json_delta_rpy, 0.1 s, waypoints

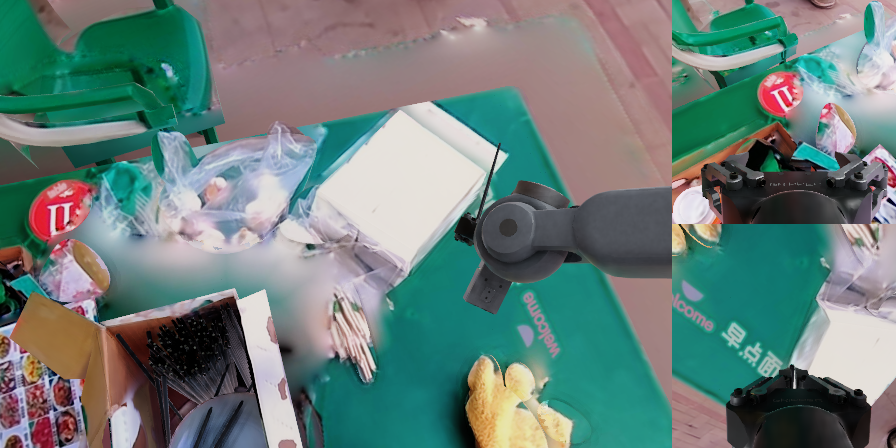R 537 -203 166, 44 -14 -89, 59 79 17, 5. L 666 567 158, 49 -31 -81, -50 -87 3, 102. Camera 163 106 1020, 46 -11 -88, -23 -97 0

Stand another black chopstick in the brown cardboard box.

{"right": {"position": {"x": -13.0, "y": 33.6, "z": 42.2}, "rotation": {"roll": 9.4, "pitch": 1.1, "yaw": -3.3}, "grip": 0.02}}
